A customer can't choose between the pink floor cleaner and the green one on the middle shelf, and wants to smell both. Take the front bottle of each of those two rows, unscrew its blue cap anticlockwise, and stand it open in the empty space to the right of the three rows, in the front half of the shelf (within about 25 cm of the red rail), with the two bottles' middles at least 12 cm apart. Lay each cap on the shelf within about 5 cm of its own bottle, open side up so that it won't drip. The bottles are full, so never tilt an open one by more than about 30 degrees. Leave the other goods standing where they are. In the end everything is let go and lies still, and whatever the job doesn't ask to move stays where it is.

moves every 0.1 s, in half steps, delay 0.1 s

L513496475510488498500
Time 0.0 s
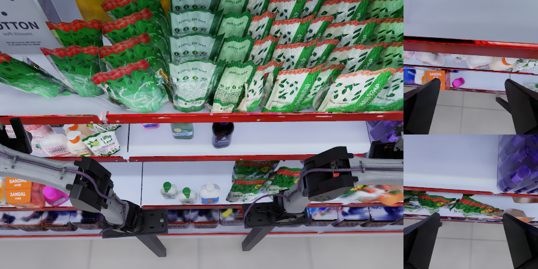C565 R630737346497555583600496506087 L374716352494555584600501507087

L527494447518478499500
L531488447522478499500
L540484456512472503500
L547498472500470500500
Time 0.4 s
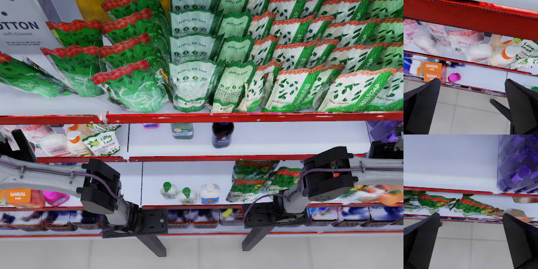C565 R630737346497555583600496506087 L377718343483552584598498520087

L561520475490462494500
L565528473484454493500
L567534481484448495500
L567536491486446497500
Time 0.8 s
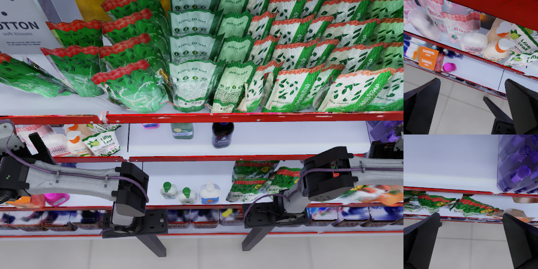C565 R630737346497555583600496506087 L389723340471558576592496538087

L540522494492456500500
L532520498498458502500
L532526502504460502500
L552538509506462502500
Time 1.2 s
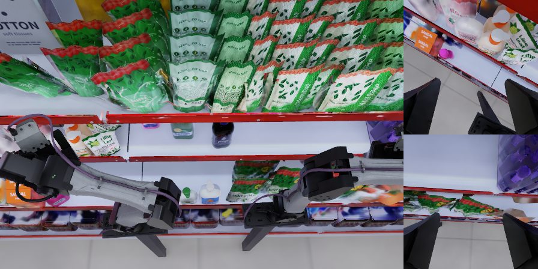C565 R630737346497555583600496506087 L400730341460561568585496553087

L534516504508468506500
L526514503514472507500
L526522507518474503500
L541540514520480499500
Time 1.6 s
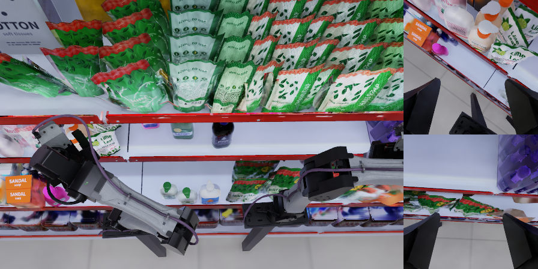C565 R630737346497555583600496506087 L409734342454559567580496559087

L531522512518484501500
L525518511522484501500
L525524515526486499500
L539538520528494495500
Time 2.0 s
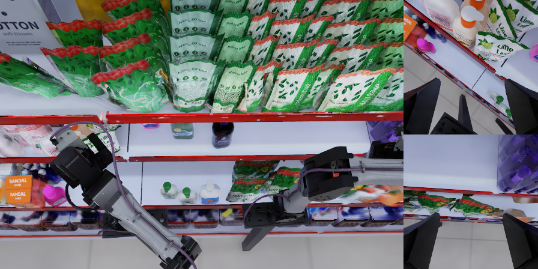C565 R630737346497555583600496506087 L419743345456556571579488559087

L529522517526492497500
L525518521528494495500
L529520529532500494500
L536526532534504492500
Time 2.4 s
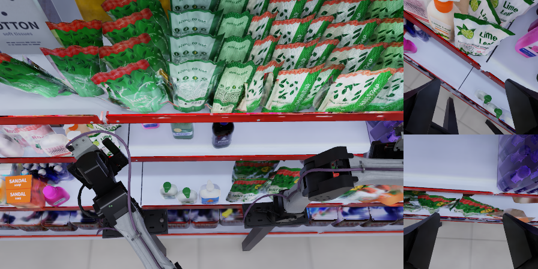C565 R630737346497555583600496506087 L427750347463552577582479554087

L540526540533508490500
L542518548533512490500
L537516552531510489500
L539504558532512492500
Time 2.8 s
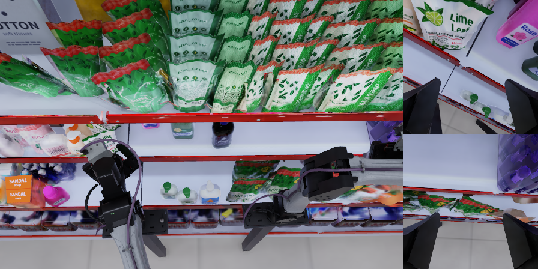C565 R630737346497555583600496506087 L438761353479547586586467539087

L545490566534514496500
L543480570536514498500
L546476572534512500500
L546478572530510501500
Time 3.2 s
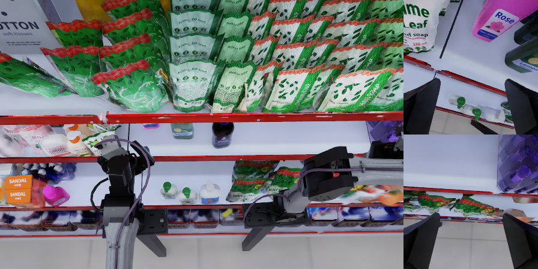C565 R630737346497555583600496506087 L448765359493542591590463524087

L554478575530510503500
L533468560530502503500
L535462558534500510500
L545456558537500516500
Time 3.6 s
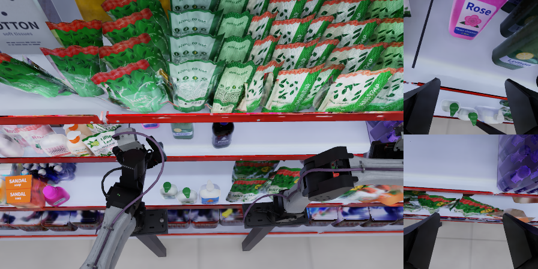C565 R630737346497555583600496506087 L457770366502540592593466513087

L548466550533502518500
L552462545537498522500
L552444543549492522500
L538440534543490514500
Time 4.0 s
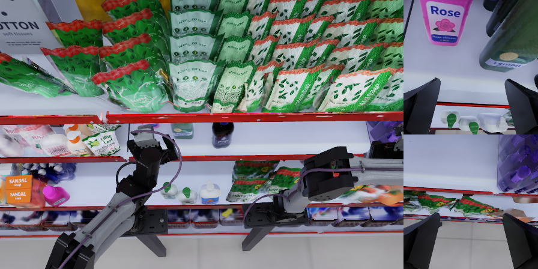C565 R630737346497555583600496506087 L468772371506535594597477502087

L531440524546484510500
L527434519548480508500
L544450506546484510500
L538470498540484508500
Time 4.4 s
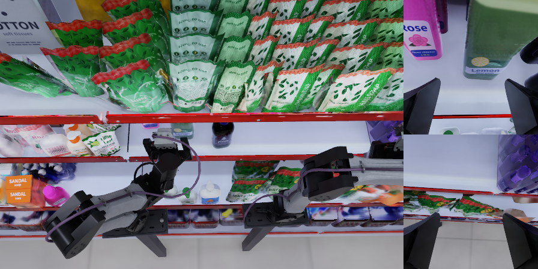C565 R630737346497555583600496506087 L480771372506521598600492495087

L522476499530488503500
L514472503522494497500
L512478507514498495500
L510490502508500500500
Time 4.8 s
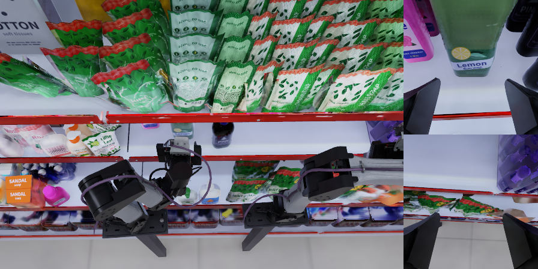C565 R630737346497555583600496506087 L485773371505514599600499495087

L507488512508498498500
L507472522510494493500
L503470524510494493500
L505470522508494492500
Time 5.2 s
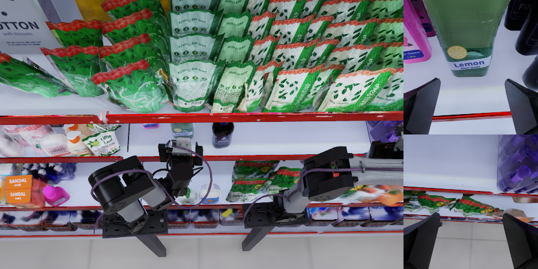C565 R630737346497555583600496506087 L486774372505514599600501495087

L499480514506494494500
L496486508504494496500
L492490504504494496500
L494490504504494496500
L494490504504494496500
L494490504504494496500
L494490504504494496500
L494490504504494496500
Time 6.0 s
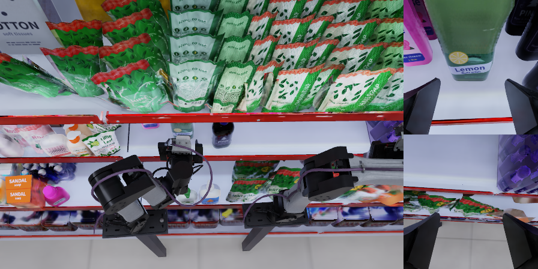C565 R630737346497555583600496506087 L485773373504513599600500496087

L494490504502494496500
L494492504
L496494502
L498494502
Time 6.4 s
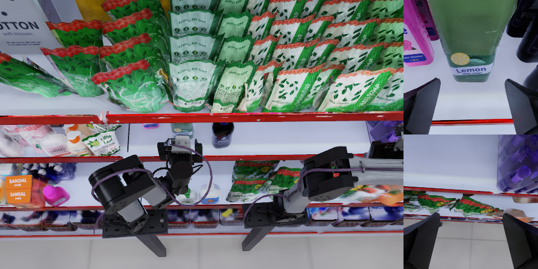C565 R630737346497555583600496506087 L485773373503512599600500497087

L498494502
L498494502
L498494502
L498494502
L498494502
L498494502
L498494502
L498494502
L513490517502506498500
L527488529502512498500
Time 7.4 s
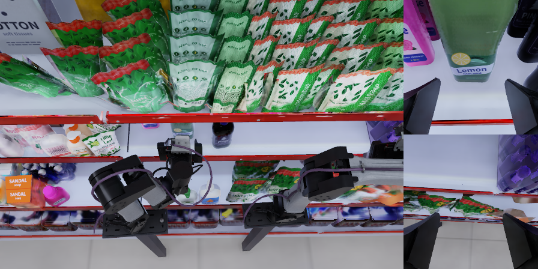C565 R630737346497555583600496506087 L484773373502512599600500498087

L528486541502514498500
L530486546504514498500
L524486547504512498500
L522488547504510500500
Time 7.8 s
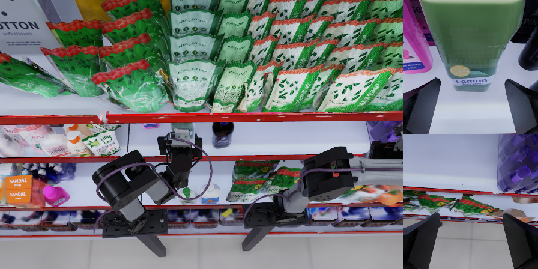C565 R630737346497555583600496506087 L485773379503513599600499497087

L522484551504510498500
L520484551504508498500
L518486537504508498500
L516488531504508500500
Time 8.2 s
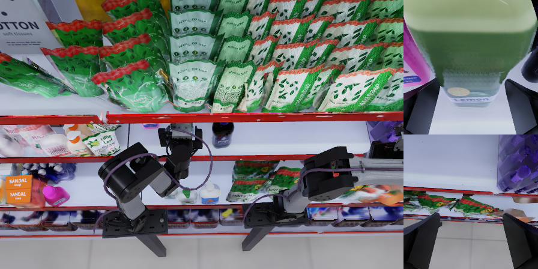C565 R630737346497555583600496506087 L485772387503512599600499497087

L517488529504508500500
L513486531504506498500
L513486529504504498500
L511488527
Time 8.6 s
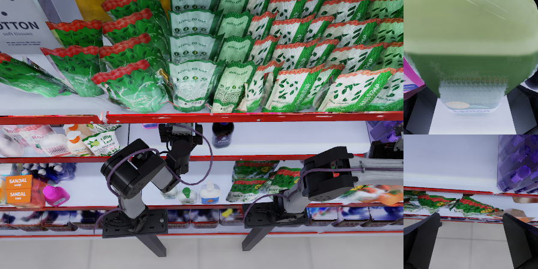C565 R630737346497555583600496506087 L485772389503512599600500497087

L511490521
L507492512502502500500
L506494504
L500496500502498498500
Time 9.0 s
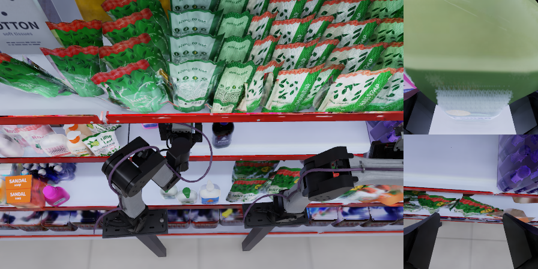C565 R630737346497555583600496506087 L485772391502512599600499498087

hold
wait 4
R485506485494514506471 L500496500500498500460
R469512472488528509471 L498496500500500500460
R442512467483538515482 L504476506506498494460
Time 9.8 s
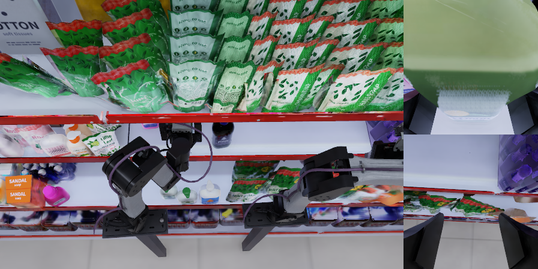C565 R628739346497557582600501503059 L485772391502512599600499498083

R428498466481546513500 L507456512513498489460
R447492475486536507500 L509454510515500487460
R447500481488536509500 L509448514517498485490
R443510485487536511500 L511440515517498485490
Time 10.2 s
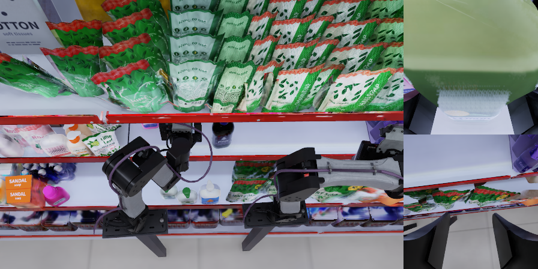C565 R617738342508563577599505486059 L485772391502512599600499498083

R425518484487538513500 L511434517519498483490
R448506489490528505500 L511434517519498483490
R448508489490530505500 L507404520527492473490
R446518489490534507500 L503374524536488464490
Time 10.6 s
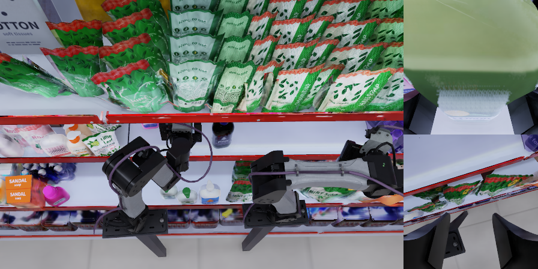C565 R606741340516567572595510470059 L485772391501512599600499499083

R444522489490534507500 L501362526540486460490
R446518489490536504500 L502362496542488454490
R454520490490536504500 L502372464543490450490
R455530488490540505500 L495384438541490448490
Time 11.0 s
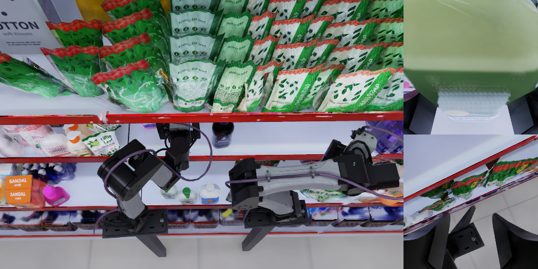C565 R596744340521571567590512458059 L483767391496507600600495504083

R471522487492534504500 L495398444536492452490
R477526489494538504500 L499408444530494451490
R476532491496540504500 L507412436526498451490
R470542495496542504500 L516418425524502451490
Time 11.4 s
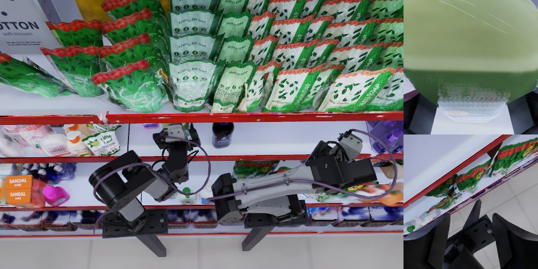C565 R588749339527575561583513446059 L483762380494501600599486506083

R482540499498542504500 L526432423518508457490
R500534508502544506500 L530448427510510464490
R513534515504546510500 L534460426503514470490
R521520513506542504500 L525468445501510474490
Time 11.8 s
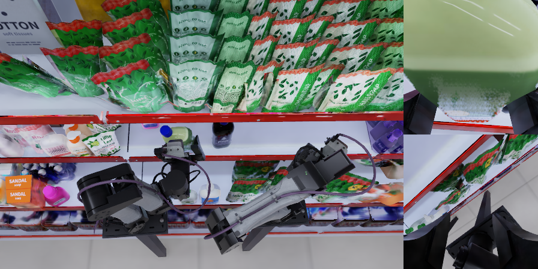C565 R579759340525580554575519436059 L488757365502497600597475497083

R521512523506538504500 L533476448499512484490
R514506531506536508500 L543484448498516490490
R508510540503532514500 L559480439496522492490
R514508533504530510500 L550474456499518488490
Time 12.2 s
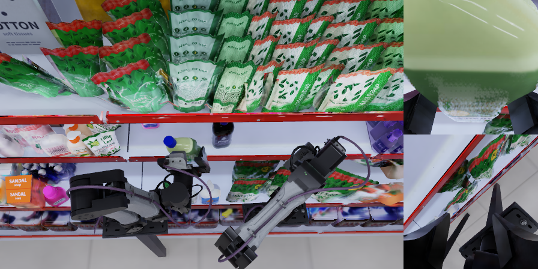C565 R576762343523583550566525429059 L494758356511499599596475489083

R503502528501532512500 L548486460498516496490
R487496525501530514500 L552500455498518502490
R475492527501526518500 L559512449498520508490
R461480520503528522500 L563520447498524510490
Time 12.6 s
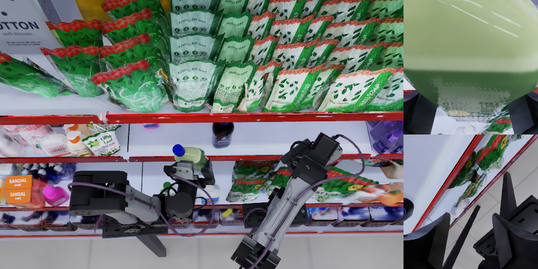C565 R573764345517587547559529424059 L498760350519501598596481482083

R449464514503530524500 L558522453498520508490
R439454509505528524500 L552524455498516508490
R438450495499522524500 L554534455498518510490
R437456479493516524500 L554540455498520510490
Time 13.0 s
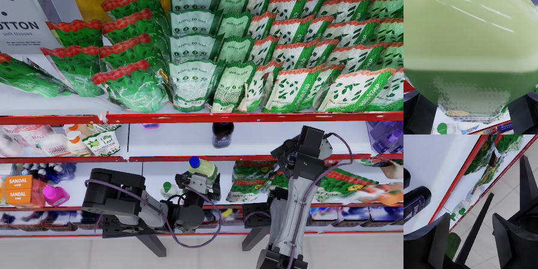C565 R562761348506589546552537422059 L506767342531504595595493469083

R439460471489510521500 L554544455498520510490
R444464463485504517500 L554548453498520510490
R448466461483500513500 L558546451498520506490
R454468462483498511500 L554546453498518506490
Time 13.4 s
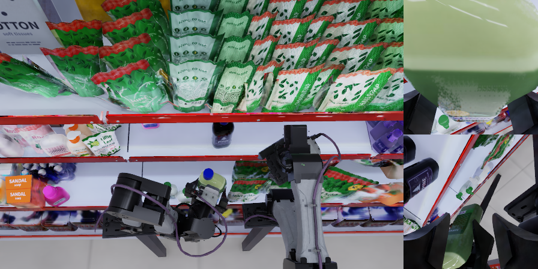C565 R550756343493591540551538423059 L511778335540509591591507459083

R452468460481492511500 L542530464498512500490
R448466457481490513500 L531512476498504494490
R454470464483490511500 L523496485499500488490
R448468465483488511500 L509506488500502498490
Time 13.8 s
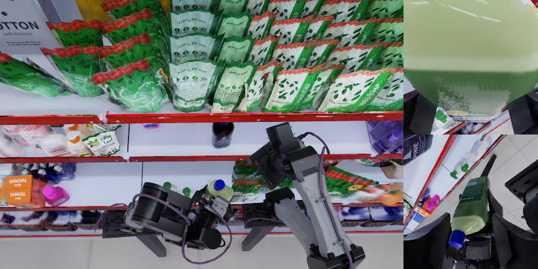C565 R540752337483594530558534426059 L515787330547513587586516452083

R440464465481484511500 L495518490502506510490
R441464469484484509500 L490520492501508512490
R433466479490482504500 L490512496502504510490
R431470487498482498500 L488504499502500506490
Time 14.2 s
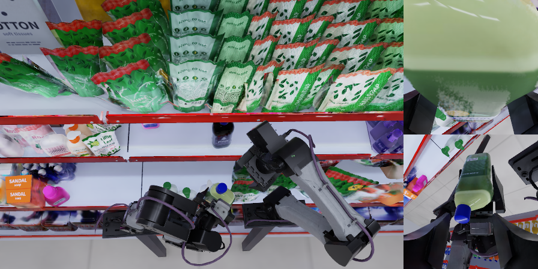C565 R531749332476595518567530432059 L516790329550516585583520448083

R430472495502482496500 L492494502
R440480501506486498500 L494490502
R452486508510490500500 L494488502504496496490
R458486508512490503500 L496486502504496494490
